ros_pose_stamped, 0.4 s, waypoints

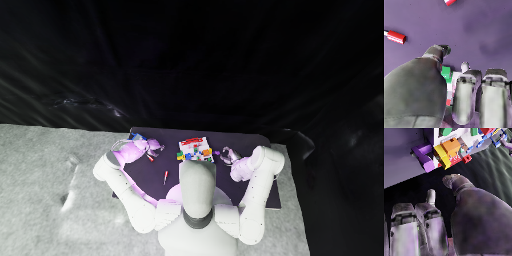R 461 -169 150, 37 60 -71, -86 51 -2, 26, tips -39 -77 198, -35 -109 197, -18 -75 99, 1 -78 91, 19 -87 80. L 462 297 77, -1 -12 -99, 89 -45 5, 34, tips -45 75 198, -44 118 199, -17 75 101, 3 76 93, 21 82 84. Camera -86 36 1324, 53 2 -85, 8 -100 2
right_pose: {position: {x: 0.4607, y: -0.1685, z: 0.1505}, orientation: {x: -0.459, y: 0.802, z: 0.180, w: 0.336}}
right_gripper: {position: 0.0258}
right_thumb: {thumb_x: -0.0389, thumb_y: -0.0775, thumb_z: 0.1985}
right_index: {index_x: -0.0351, index_y: -0.1091, index_z: 0.1966}
right_middle: {middle_x: -0.0176, middle_y: -0.0747, middle_z: 0.0989}
right_ring: {ring_x: 0.0011, ring_y: -0.0783, ring_z: 0.0905}
right_little: {little_x: 0.0193, little_y: -0.0868, little_z: 0.0801}
left_pose: {position: {x: 0.4618, y: 0.2972, z: 0.0770}, orientation: {x: 0.851, y: 0.521, z: -0.036, w: 0.051}}
left_gripper: {position: 0.0341}
left_thumb: {thumb_x: -0.0450, thumb_y: 0.0746, thumb_z: 0.1978}
left_index: {index_x: -0.0435, index_y: 0.1181, index_z: 0.1986}
left_middle: {middle_x: -0.0166, middle_y: 0.0748, middle_z: 0.1008}
left_ring: {ring_x: 0.0028, ring_y: 0.0755, ring_z: 0.0927}
left_little: {little_x: 0.0206, little_y: 0.0825, little_z: 0.0841}

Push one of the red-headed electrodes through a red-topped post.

right_pose: {position: {x: 0.4606, y: -0.1685, z: 0.1504}, orientation: {x: -0.459, y: 0.803, z: 0.180, w: 0.336}}
right_gripper: {position: 0.0270}
right_index: {index_x: -0.0348, index_y: -0.1083, index_z: 0.1963}
left_pose: {position: {x: 0.4269, y: 0.3604, z: 0.0500}, orientation: {x: 0.904, y: 0.427, z: 0.000, w: 0.001}}
left_gripper: {position: 0.0330}
left_thumb: {thumb_x: -0.0450, thumb_y: 0.0746, thumb_z: 0.1979}
left_index: {index_x: -0.0435, index_y: 0.1179, index_z: 0.1985}
